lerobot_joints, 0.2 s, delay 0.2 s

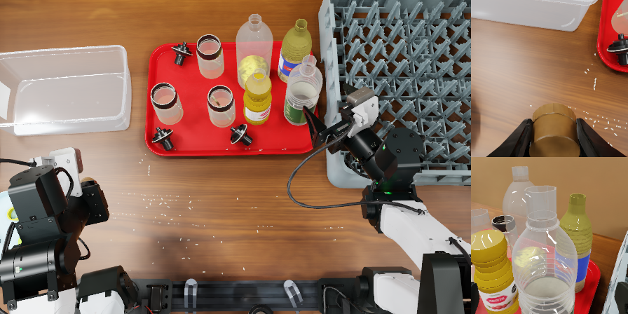R joints -1 77 19 50 -29 -4, 362 -164 184, 86 50 -13, 50 -87 0, 94. L joints 15 37 42 -57 0 0, 191 291 182, 61 12 -79, 21 -98 2, 32. Camera 18 5 889, 31 1 -95, -1 -100 -2
{"right_j1.pos": -0.6, "right_j2.pos": 77.0, "right_j3.pos": 19.4, "right_j4.pos": 50.1, "right_j5.pos": -29.3, "right_j6.pos": -4.3, "right_grip.pos": 100, "left_j1.pos": 14.6, "left_j2.pos": 36.6, "left_j3.pos": 41.5, "left_j4.pos": -56.7, "left_j5.pos": 0.2, "left_j6.pos": 0.2, "left_grip.pos": 34}

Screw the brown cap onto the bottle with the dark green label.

{"right_j1.pos": -0.6, "right_j2.pos": 77.0, "right_j3.pos": 19.3, "right_j4.pos": 50.1, "right_j5.pos": -29.3, "right_j6.pos": -4.3, "right_grip.pos": 100, "left_j1.pos": 14.5, "left_j2.pos": 36.4, "left_j3.pos": 42.9, "left_j4.pos": -56.5, "left_j5.pos": -0.9, "left_j6.pos": -0.2, "left_grip.pos": 0}
